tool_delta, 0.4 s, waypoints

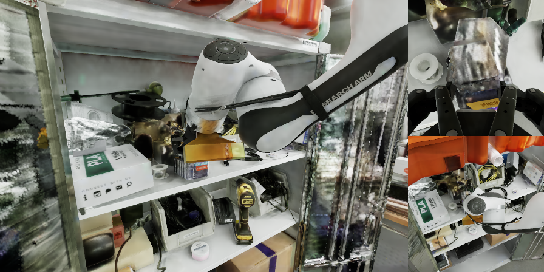R -36 182 565, -21 73 65, 96 2 29, 55. Camera 572, 0 21 98, 100 0 0

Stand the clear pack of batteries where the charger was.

R498503508496503500460
